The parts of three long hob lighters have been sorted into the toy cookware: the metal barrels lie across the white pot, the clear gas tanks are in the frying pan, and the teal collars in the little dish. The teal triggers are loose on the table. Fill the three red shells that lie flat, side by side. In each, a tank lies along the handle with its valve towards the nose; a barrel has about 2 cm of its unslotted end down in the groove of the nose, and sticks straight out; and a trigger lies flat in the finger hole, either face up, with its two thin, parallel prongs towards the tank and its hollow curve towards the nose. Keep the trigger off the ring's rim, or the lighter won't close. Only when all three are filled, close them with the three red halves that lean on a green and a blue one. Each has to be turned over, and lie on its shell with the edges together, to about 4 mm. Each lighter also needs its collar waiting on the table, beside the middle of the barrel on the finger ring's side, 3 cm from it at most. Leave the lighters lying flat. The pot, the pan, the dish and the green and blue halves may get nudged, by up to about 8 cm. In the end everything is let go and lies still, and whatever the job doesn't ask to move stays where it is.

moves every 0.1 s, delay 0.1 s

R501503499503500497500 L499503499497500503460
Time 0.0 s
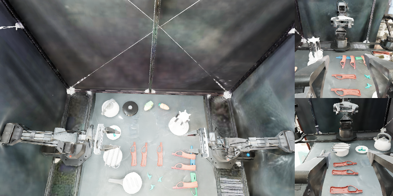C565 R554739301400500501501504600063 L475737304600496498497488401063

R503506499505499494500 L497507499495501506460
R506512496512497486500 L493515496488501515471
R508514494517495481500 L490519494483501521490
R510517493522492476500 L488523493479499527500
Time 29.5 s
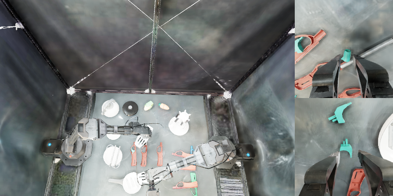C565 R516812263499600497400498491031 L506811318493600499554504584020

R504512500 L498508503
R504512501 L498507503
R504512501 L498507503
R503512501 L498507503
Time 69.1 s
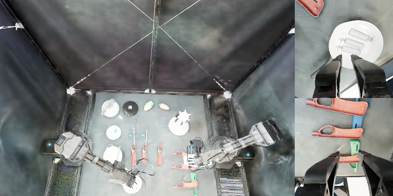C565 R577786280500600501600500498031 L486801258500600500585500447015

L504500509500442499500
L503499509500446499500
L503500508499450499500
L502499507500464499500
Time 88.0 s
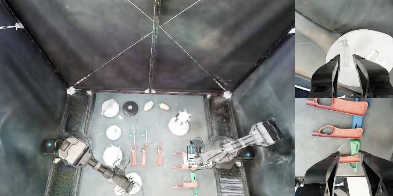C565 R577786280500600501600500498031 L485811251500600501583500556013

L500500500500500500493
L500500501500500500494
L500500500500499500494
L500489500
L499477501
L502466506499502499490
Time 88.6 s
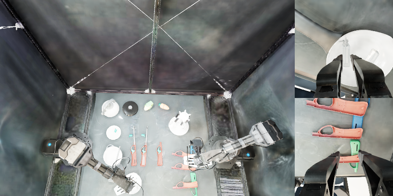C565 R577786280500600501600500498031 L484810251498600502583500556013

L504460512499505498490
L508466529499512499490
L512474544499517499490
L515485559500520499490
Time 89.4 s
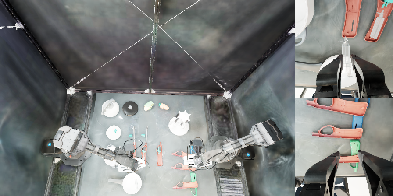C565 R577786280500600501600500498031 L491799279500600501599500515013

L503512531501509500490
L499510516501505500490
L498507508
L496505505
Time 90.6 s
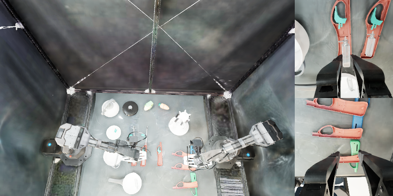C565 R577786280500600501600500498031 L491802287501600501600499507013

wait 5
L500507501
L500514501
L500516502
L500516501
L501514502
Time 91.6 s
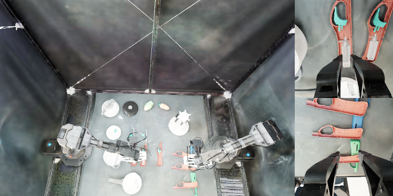C565 R577786280500600501600500498031 L491807287501600501600499507013

L500513501
L500511501
L500508500
L500506500
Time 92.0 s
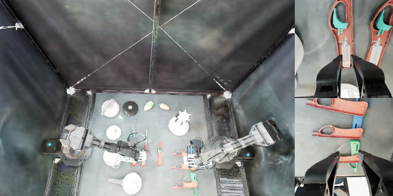C565 R577786280500600501600500498031 L491811288501600501600499507013

L499505501
hold
hold
hold
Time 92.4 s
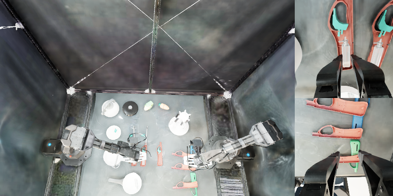C565 R577786280500600501600500498031 L491812288501600501600499507013

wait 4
L501500500499500500514
L500499500500500500509
L500499500500500500506
hold
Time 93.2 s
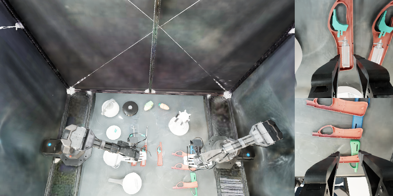C565 R577786280500600501600500498031 L491812288501600501600499507021

hold
hold
L500490499
L500482499
L495466500500502499500
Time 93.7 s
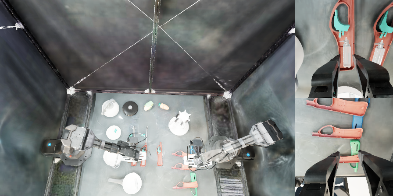C565 R577786280500600501600500498031 L490811288499600501600501507021

L492453500499503498500
L476447501499509497500
L461448502500513498500
L450464503500515499500
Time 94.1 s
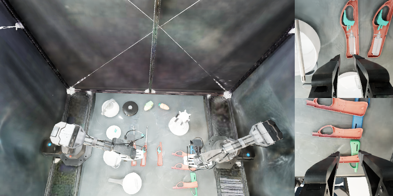C565 R577786280500600501600500498031 L483795289501600501600499499021

L447480503500516499500
L459492503500513499500
L471497502500509500500
L485499500500505500500
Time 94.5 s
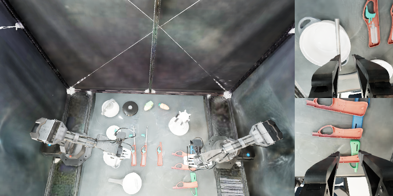C565 R577786280500600501600500498031 L468790291501600501599499484021

L493500498500503500500
L498500498
L500500498
L501500498
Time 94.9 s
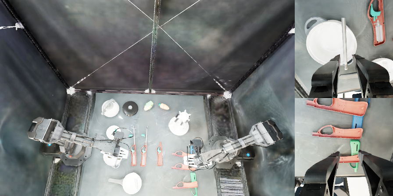C565 R577786280500600501600500498031 L466790291501600501598499482021

L500501498
hold
hold
hold
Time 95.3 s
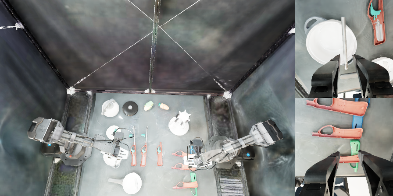C565 R577786280500600501600500498031 L466790290501600501598499481021

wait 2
L499509499
L498517499500500501500
L499519499
L499519499
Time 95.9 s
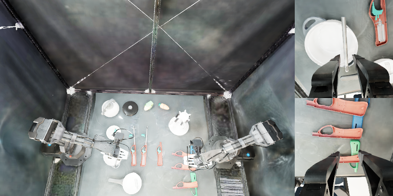C565 R577786280500600501600500498031 L466794290501600501598499481021

L500516500
L500514499
L500511500
L499510500
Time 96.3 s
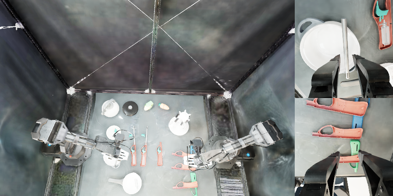C565 R577786280500600501600500498031 L466798290501600501598499481021

L500506499
L502502500
hold
hold
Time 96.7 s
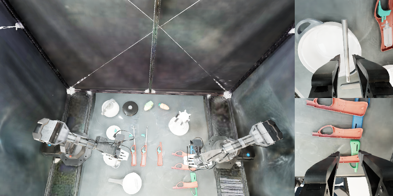C565 R577786280500600501600500498031 L466800290501600501598499481021

L502499500
L502499500
L502499500
L502499500
L502499500
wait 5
L500500500500500499479
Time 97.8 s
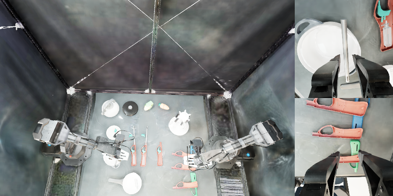C565 R577786280500600501600500498031 L466800290501600501598499481021

L500500500500500499479
L500500500500500499491
L499500500500500500494
L499500500500501500494
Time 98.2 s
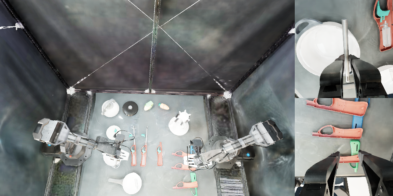C565 R577786280500600501600500498031 L466800290501600500598499481006

L498500500500501500494
L499492501
L499484501
L504478502500505500494
L511475503500511499494
L523480509500524498495
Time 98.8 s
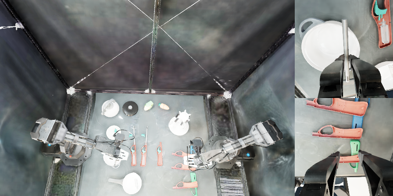C565 R577786280500600501600500498031 L466794290501600501597499475006

L532485515500534498494
L540493520501543498494
L544497522501549498494
L547499523501552497495
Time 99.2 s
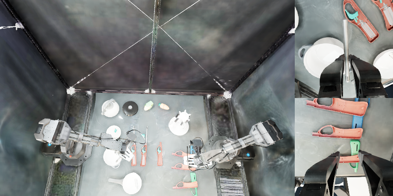C565 R577786280500600501600500498031 L478791296503600500570497428006

L548499523501552497494
L548502522502553497495
L547504523503553497495
L548506523503554496495
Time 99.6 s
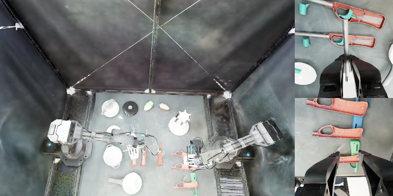C565 R577786280500600501600500498031 L494792303506600498506498400006

L548507523503554496495
L548509523504555496495
L548510523504555496495
L549510523504555496495
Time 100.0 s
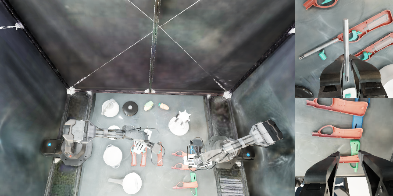C565 R577786280500600501600500498031 L509797311507600498438503422006

L549511523504555496495
L545510523505552496495
L542509520504548496495
L532505515503534497494
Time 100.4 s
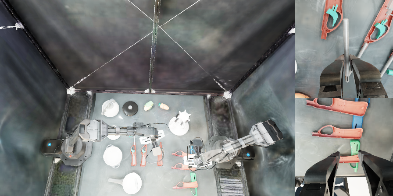C565 R577786280500600501600500498031 L524802318509600498402508481006

L523502510502523497494
L514497506500511497494
L508496503500504497494
L505493503
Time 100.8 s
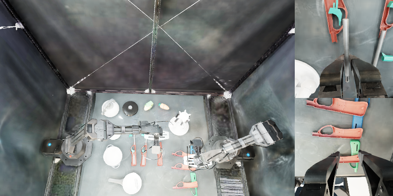C565 R577786280500600501600500498031 L529804321510600498400510500006

L505494502
L504493502
L504493502
L503494502
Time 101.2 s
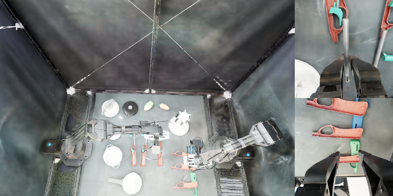C565 R577786280500600501600500498031 L529804321510599498401510501006

L503495501
L502496500
L501496500
L501496500
L501496500
L501497500
L501496500
L501498500
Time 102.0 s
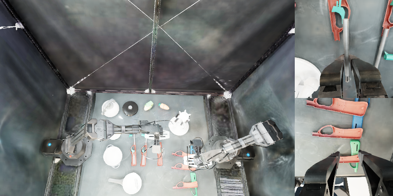C565 R577786280500600501600500498031 L530803321511599498401511500006

hold
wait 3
L503503507499499500495
L508507514499498499494
L509514518
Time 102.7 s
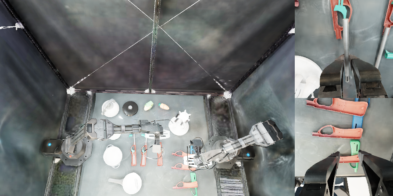C565 R577786280500600501600500498031 L532801323514599497401514499006

L508523517500498500494
L506524511
L505525508
L504524504
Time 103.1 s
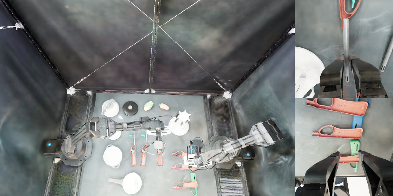C565 R577786280500600501600500498031 L534805328516599498401515497006

L502524503
L501522501
L500521499
L500519499
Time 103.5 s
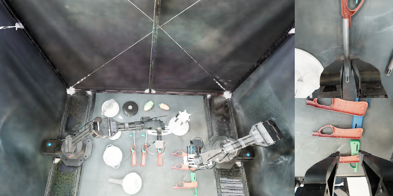C565 R577786280500600501600500498031 L536809329516599498401515497006

L499516499
L498513498
L498513499
L498512499
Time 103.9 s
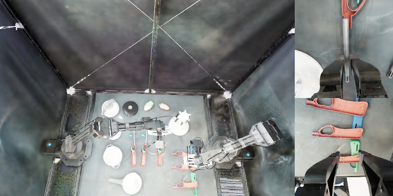C565 R577786280500600501600500498031 L536810329516599498401516497006

L498512498
L498508499
L498506499
L500502499
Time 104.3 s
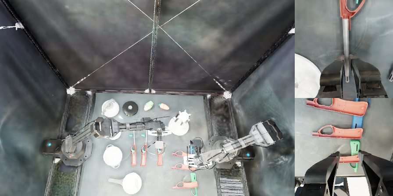C565 R577786280500600501600500498031 L535813329514599498401514497006

hold
hold
hold
hold
L500500499500500500514
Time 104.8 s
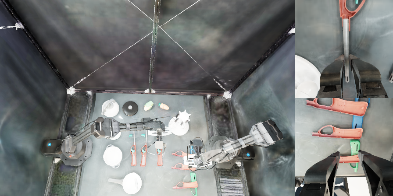C565 R577786280500600501600500498031 L535813329514599498401514497006

L499500500500500500513
L500500499500500500509
hold
hold
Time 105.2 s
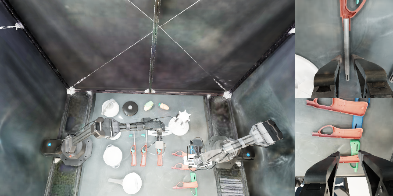C565 R577786280500600501600500498031 L536813329514599498401514497017

hold
R495501498500500500490 L498492500
R489501497499499500490 L497483499
R473501493500499500494 L490474501499494500500
R460501488499498501500 L486464502499489499500
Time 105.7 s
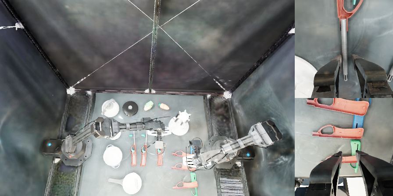C565 R574787279501600501600499499022 L534811329512599497401512496017

R449502486499498501500 L471467503497474499500
R443503486500498501500 L458474505495462501500
R441504485500497501500 L448481507495452502500
R441505486500497501500 L443485510495448502500
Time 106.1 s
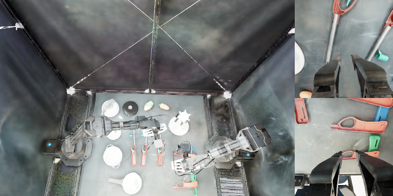C565 R556789273501600501600499503021 L521803329511599497411509455017

R441505486499497501500 L441489509495445502500
R440505486499497502500 L439492509495445502500
R440505485499497502500 L439495508496444502500
R440506485500496502500 L439496508496444502500
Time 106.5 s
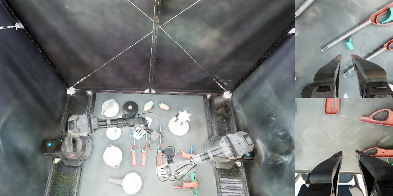C565 R536792267501600501600499507021 L501801331509600499462502407017

R440507486500496502500 L439499507497443502500
R441507487500497501500 L439501508497442502500
R440507487499497502500 L437504508497442503500
R440507487499496502500 L437505508497441503500
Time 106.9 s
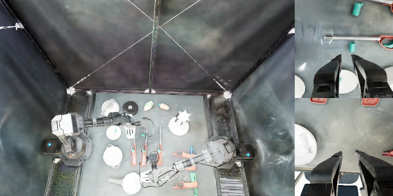C565 R516798261502600502599498512021 L480800333506600500535497406017

R444507489499497502500 L441506507498444503500
R448505489499497502500 L445508506499447504500
R460504493499498503500 L459508504499462503500
R472503496 L470507504499474502500
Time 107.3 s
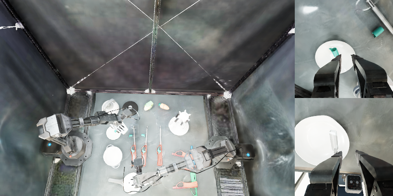C565 R499804256502600502599497517021 L462801334503600501585498447017

R483496499 L483505502500487502500
R490491501 L491504501500494502500
R493487503 L494504500
R495487503 L495504500
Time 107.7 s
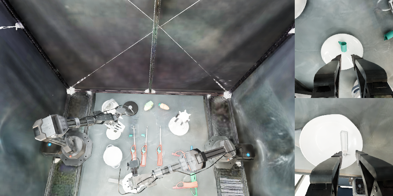C565 R497806255502600502598498517021 L459802334503600501590498457017

R495487503 L495504500
R495486504 L495504501
R495487502 L496503501
R496488500 L498502500
R497489500 L499502500
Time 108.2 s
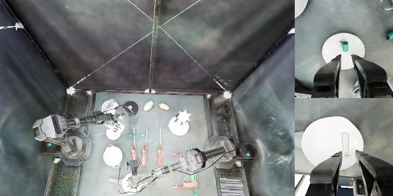C565 R496806256501600501599499517021 L458802334502600501590499457017

R498491500 L499502500
R499494499 L499502500
R499497500
hold
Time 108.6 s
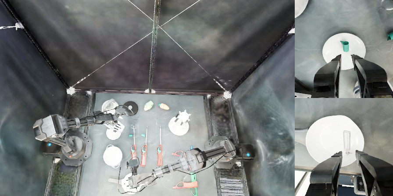C565 R495804256500600501599500517021 L458802334501600501590499457017

hold
hold
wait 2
R502509501500501499500 L499508498500501500500
R503520502501502498500 L500516497500502500500
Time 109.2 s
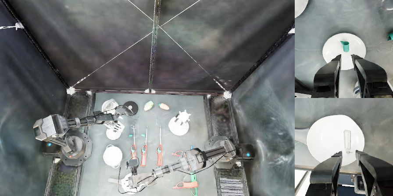C565 R495803256499600501599501517021 L457803334501600501590499457017

R504524502501502497500 L500518497
R504526502501502497500 L501517496500502500500
R504527502501502497500 L501515496
R505528501501502497500 L502513497
